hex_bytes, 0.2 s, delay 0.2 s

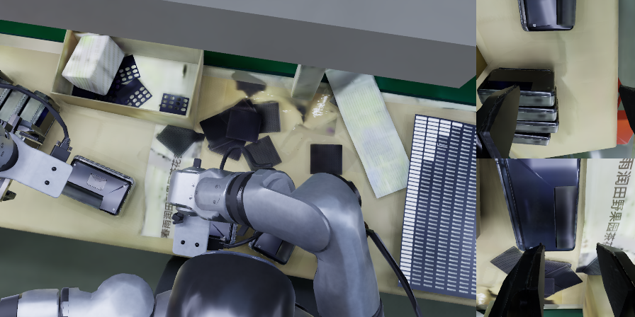R -53 856 99, 1 100 9, -99 0 16, 39. L -313 798 134, -4 100 0, -40 -2 -92, 79. Camera 935, 0 98 18, 100 0 0

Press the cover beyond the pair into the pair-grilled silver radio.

7F38097EB8018208057FC80080080080080080000C
